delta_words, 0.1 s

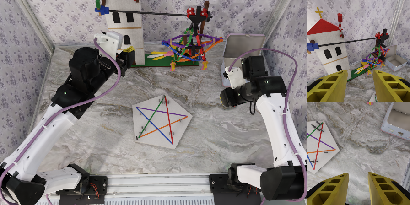R 272 737 429, -13 91 40, 95 0 31, 30. L -103 539 503, 46 14 88, 88 2 -47, 39. Camera 953, -2 87 49, 100 2 0

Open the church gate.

R right 0 tipaway 0 open 1 L left 2 down 18 near 8 tipnear 4 cw 2 tipleft 1 open 1
